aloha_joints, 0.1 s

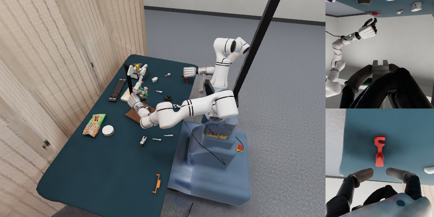R joints -29 -88 33 -92 -109 47 -75, 222 -451 41, 23 -60 -76, 94 35 0, 23, tips 14 95 118, 4 119 150, -8 77 94, -25 82 78, -43 76 77. L joints -69 -84 -1 -67 83 43 -62, 461 -1 183, -39 -91 -16, 92 -40 1, 24, tips 18 96 115, 44 117 141, 34 76 79, 51 74 70, 61 81 51. Camera 133 785 1053, 15 -63 -76, -97 -24 0
[-1.209, -1.458, -0.012, -1.167, 1.455, 0.744, -1.076, 0.24, 0.018, 0.096, 0.115, 0.044, 0.117, 0.141, 0.034, 0.076, 0.079, 0.051, 0.074, 0.070, 0.061, 0.081, 0.051, -0.508, -1.539, 0.568, -1.598, -1.905, 0.813, -1.302, 0.22, 0.014, 0.095, 0.118, 0.004, 0.119, 0.150, -0.008, 0.077, 0.094, -0.025, 0.082, 0.078, -0.043, 0.076, 0.077]

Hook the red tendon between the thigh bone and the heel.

[-1.209, -1.458, -0.012, -1.167, 1.455, 0.744, -1.076, 0.14, 0.018, 0.095, 0.116, 0.044, 0.117, 0.141, 0.034, 0.076, 0.079, 0.051, 0.074, 0.070, 0.061, 0.081, 0.051, -0.478, -1.562, 0.561, -1.529, -1.922, 0.832, -1.257, 0.30, 0.014, 0.095, 0.117, 0.004, 0.118, 0.149, -0.008, 0.077, 0.094, -0.025, 0.082, 0.078, -0.043, 0.076, 0.077]
